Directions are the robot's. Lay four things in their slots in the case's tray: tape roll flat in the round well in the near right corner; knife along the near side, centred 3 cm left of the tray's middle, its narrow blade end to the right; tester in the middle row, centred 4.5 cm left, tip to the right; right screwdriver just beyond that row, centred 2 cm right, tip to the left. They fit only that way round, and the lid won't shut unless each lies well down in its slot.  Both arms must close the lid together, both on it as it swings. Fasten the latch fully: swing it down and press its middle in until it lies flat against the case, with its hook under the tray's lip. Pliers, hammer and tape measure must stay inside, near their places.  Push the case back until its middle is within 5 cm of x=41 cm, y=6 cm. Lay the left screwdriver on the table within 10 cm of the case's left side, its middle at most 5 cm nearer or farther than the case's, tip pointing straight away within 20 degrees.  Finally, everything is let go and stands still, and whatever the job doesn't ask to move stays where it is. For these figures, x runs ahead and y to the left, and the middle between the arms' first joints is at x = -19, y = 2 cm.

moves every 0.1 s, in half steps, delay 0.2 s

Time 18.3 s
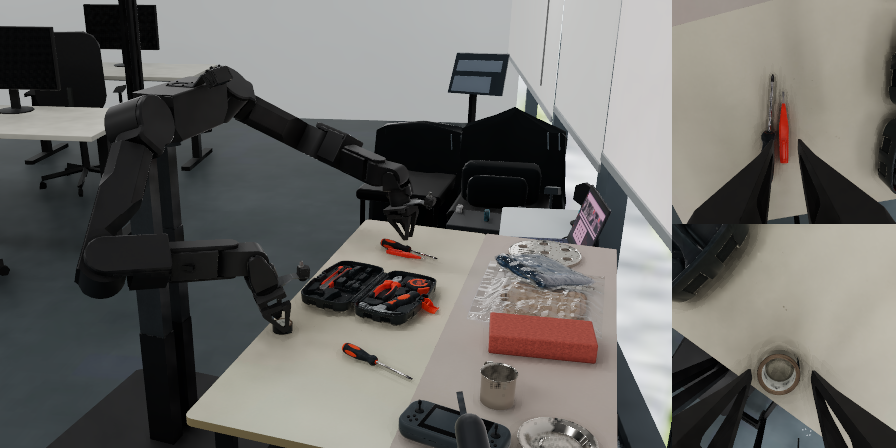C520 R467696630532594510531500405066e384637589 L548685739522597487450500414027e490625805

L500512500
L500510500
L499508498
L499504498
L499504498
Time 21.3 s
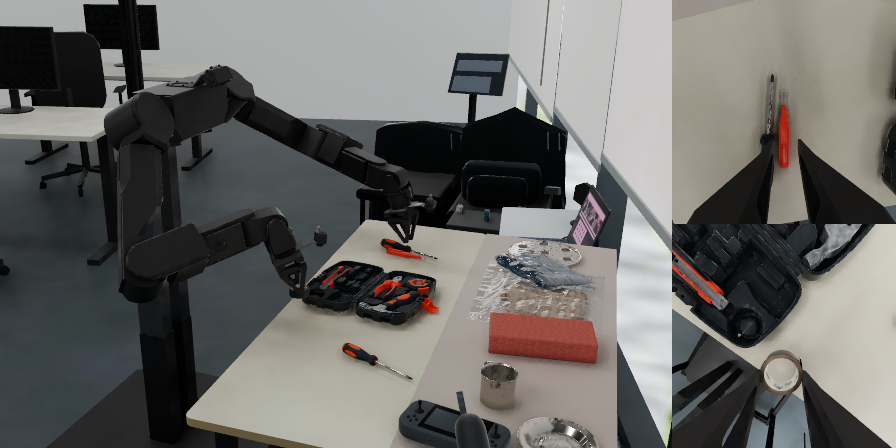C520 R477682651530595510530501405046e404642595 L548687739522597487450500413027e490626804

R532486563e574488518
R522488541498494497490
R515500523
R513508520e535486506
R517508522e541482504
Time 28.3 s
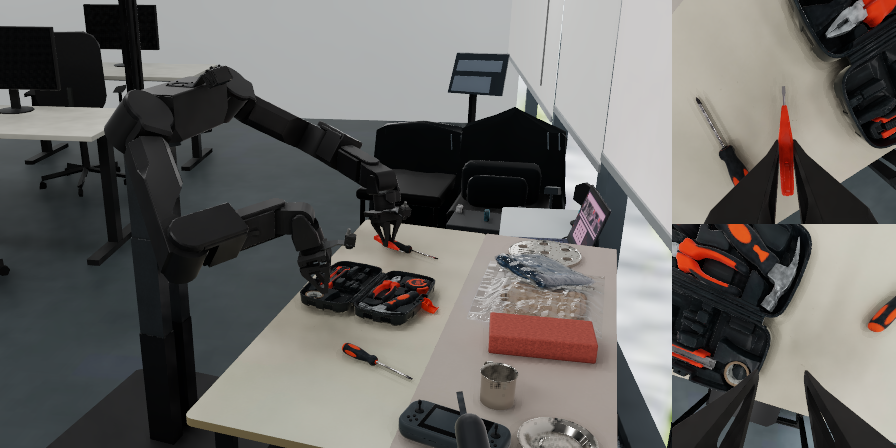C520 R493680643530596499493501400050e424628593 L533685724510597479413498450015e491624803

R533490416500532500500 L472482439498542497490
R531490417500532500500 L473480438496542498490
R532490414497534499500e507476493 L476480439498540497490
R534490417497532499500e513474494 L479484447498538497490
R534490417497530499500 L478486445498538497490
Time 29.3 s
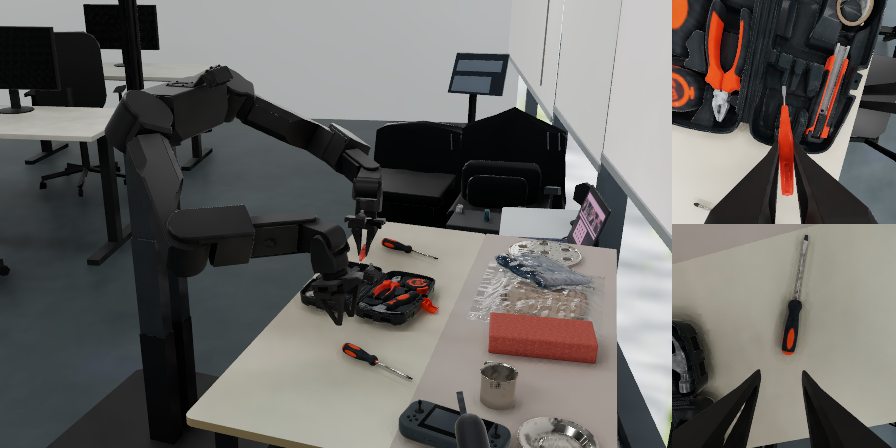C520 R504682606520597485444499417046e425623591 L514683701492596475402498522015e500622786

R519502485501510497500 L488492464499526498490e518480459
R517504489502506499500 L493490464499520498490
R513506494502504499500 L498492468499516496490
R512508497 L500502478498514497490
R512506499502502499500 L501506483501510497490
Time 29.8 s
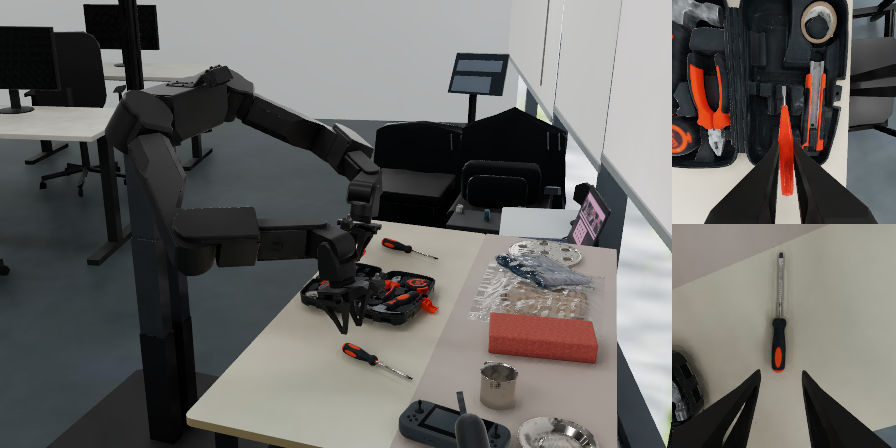C520 R507683600518597483436498423046e428623593 L510683694488596477409498541015e503620778

R509508503 L503506486
R507508507 L504506488
R507508510 L504508492
R506508508 L504510492
R507508507 L500512493
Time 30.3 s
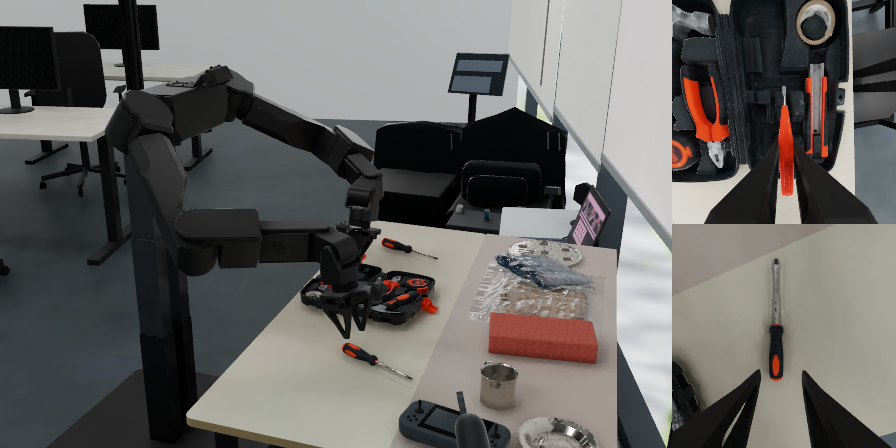C520 R508685598518597482435498424046e429624593 L509685692488597477411499545015e503621775

R506508508 L497512492
R507504510 L497508495
R507500510 L498502494
R507498510 L498500494
R507498510 L498500494
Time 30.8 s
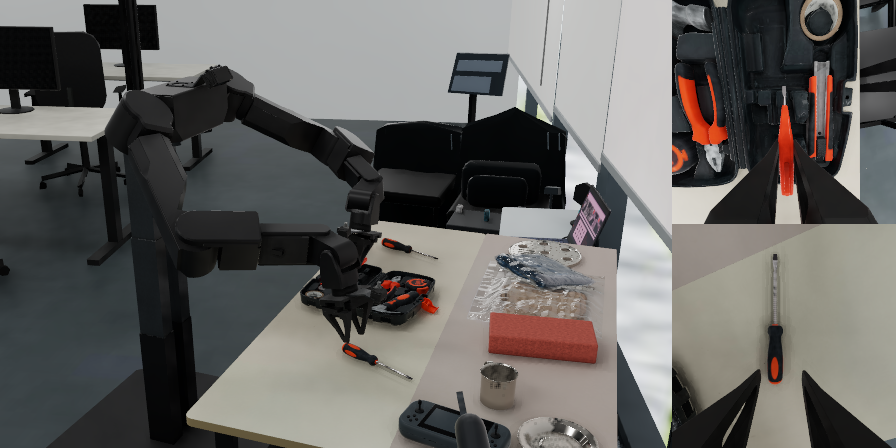C520 R508687598518597482435498424046e429625594 L510687691488597477411500545015e503622775

R507498510 L498500494
R506498508 L501500494
R503498505 L502498496
L503496498
L502496499
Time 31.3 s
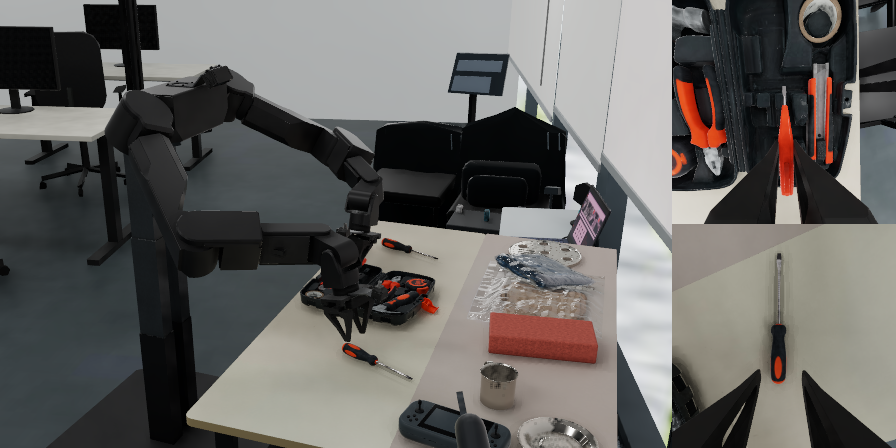C520 R508687599518597483435499424046e429625594 L509688691488597477411499546015e503622774

hold
R503510505 L495502503498502501490
R504520507 L490506507
R500536507 L493512507
R495542503 L492514506
R493536500 L490516507
R496526498 L494516506
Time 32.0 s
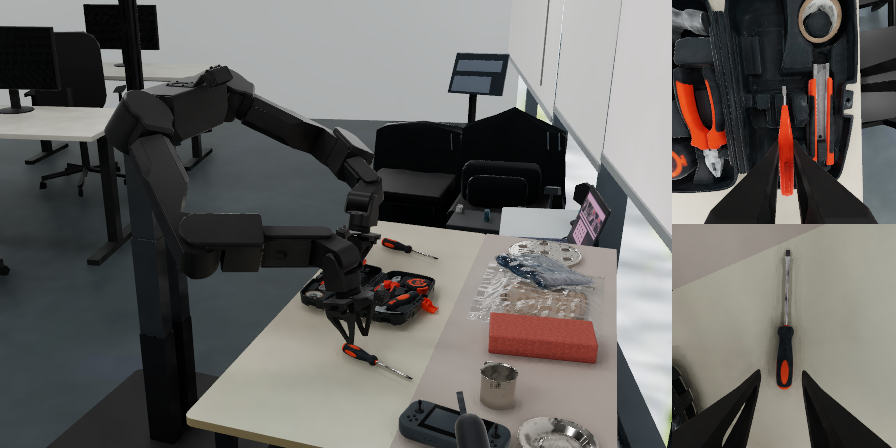C520 R510690601520597483436500423046e430627596 L509689691488596476412500547015e503622774

R498520497 L496516505
R497520495 L497516507
R495522496 L497518507
R493520497 L497520507
R494516499 L498520504
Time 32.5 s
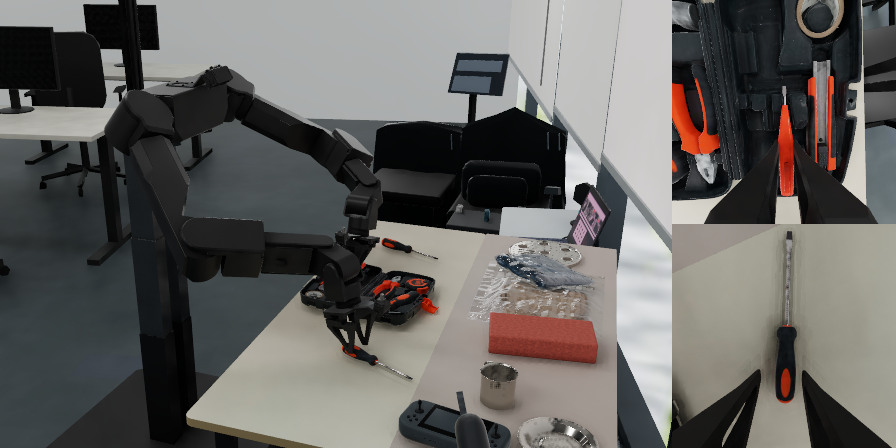C520 R510695601520597483435500424046e430630598 L509691691488596476412500547015e502623774

R496510498 L497518502
R496508498 L496512501
R498506497 L497508502
R496506498 L497506502
R496504498 L497506502
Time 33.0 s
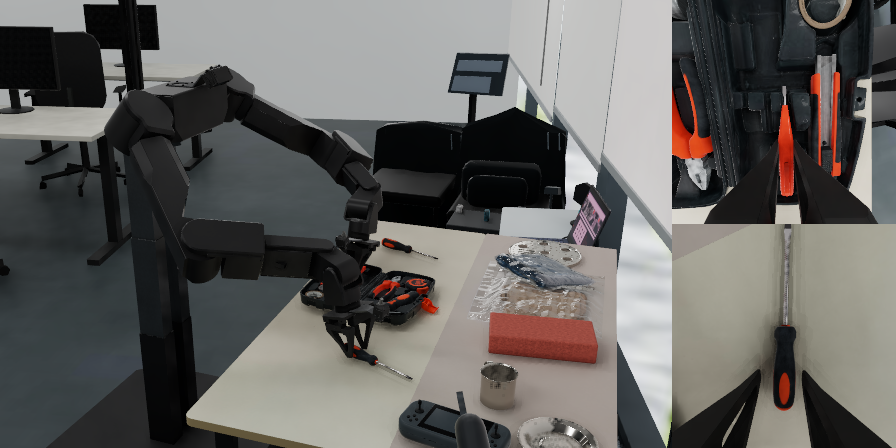C520 R509697601519597483435500424046e430631598 L509694691488596476412500547015e502624774

R496504498 L497506502
R498502497 L497506502
R498502497 L497506502
L497506502
L497504502
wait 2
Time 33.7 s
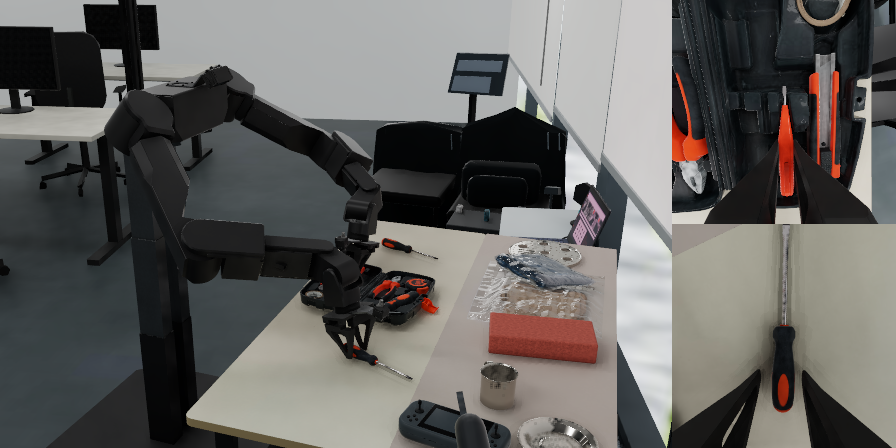C520 R509698601519597483435499424046e430631598 L508694692487596477411500547015e502625774

hold
R499500498500500500464 L502498499500500500514
R499500498500500500464 L502496499500500500506
R500500500500500500478
R499500498500500500487
R499490498500500500487 L504492499
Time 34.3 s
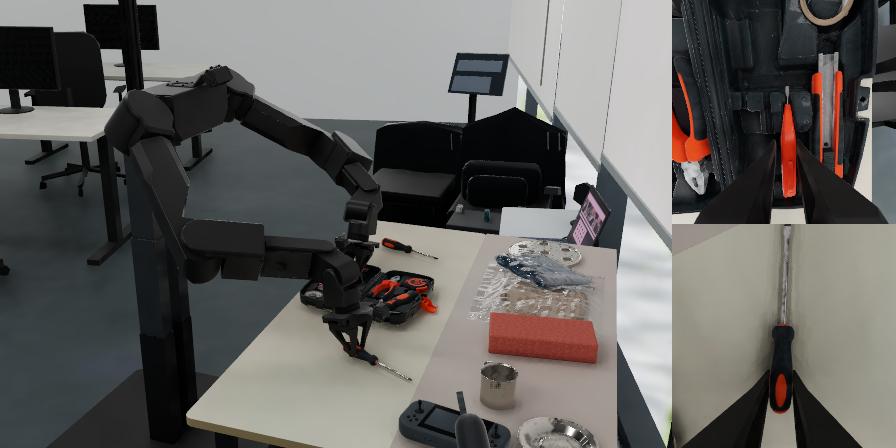C520 R509698601519597483435499424023e430631598 L508695692487596477411499546021e502625774

R499482498500500500487 L504486499
R502458503 L504468499
R505436504 L506450498
R509422503496490493490 L516434494496500498500
R513418506494484492490 L523430499492496498500
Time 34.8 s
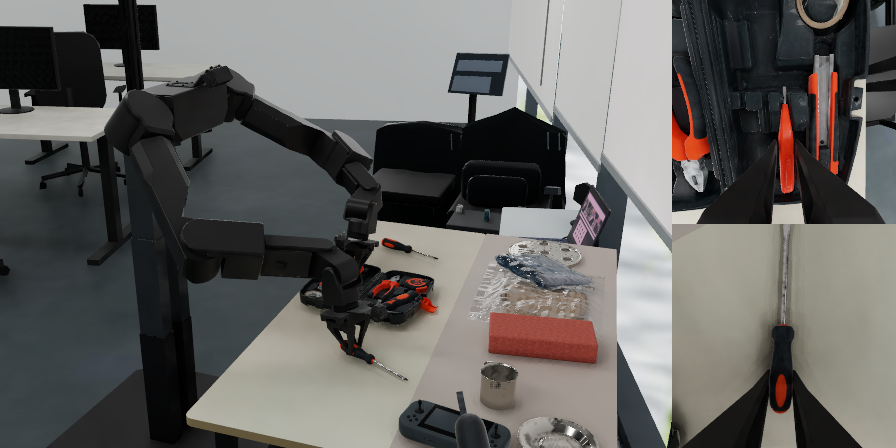C520 R507696602516598485434499425023e430630598 L508692692486597478411498546020e502624774

R505442526497474495490 L544444505487488502500
R503460537497466495490 L558458507479484504500
R497474545498460497490 L565476507482482505495
R497478545498458497490 L565488512485480503495
R495480544498460497490 L559494509485480503500
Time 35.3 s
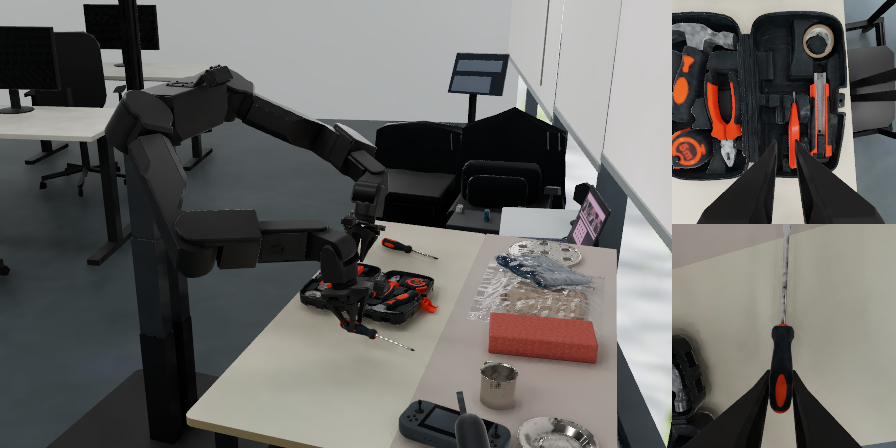C520 R508686609520597489452501412023e428624593 L514681691483593466409498541018e503619777

R495480547498460497490 L555494511484482506500
R495480547497458495490 L555500514486482504500
R495480544497458495490 L554504517488482503500
R495482544498458497490 L549504516486482504495
R497480543497460495490 L550504515486482504495
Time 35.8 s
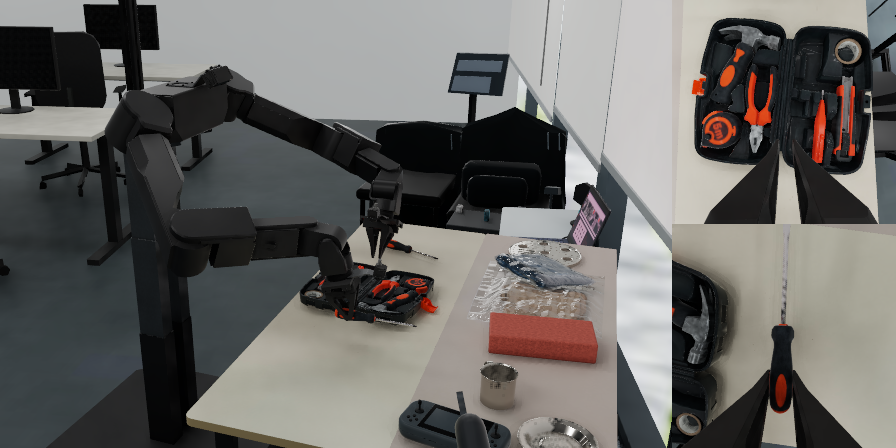C520 R506685620523597497483502402023e426623592 L524680691485587453405500531015e503619779

R495480544497460495490 L552504516486482504500
R494482545498458497490 L553504515486482504500
R495482544498460497490 L550504515485482503500
R497482543497460495490 L549504513485482503500e492518503
R497482545497458495490 L547504512485484503500
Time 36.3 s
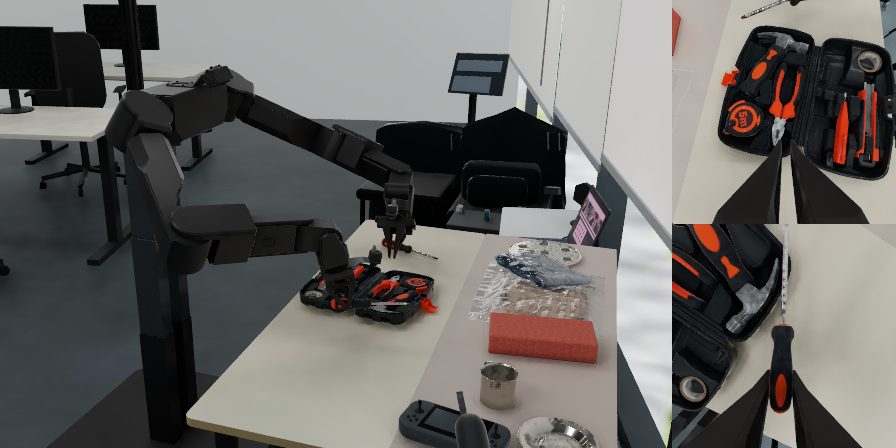C520 R504684632523597507519502402023e427621591 L535680692488580441402500520009e502620780

R496484548498458497490 L546504508483482504500
R497484550498460497490 L543502503483484504500
R498484552498460497490 L543504503483486504500
R499486560499456496490 L539510505488486503500
R501486559499458496490 L538508506489486502500
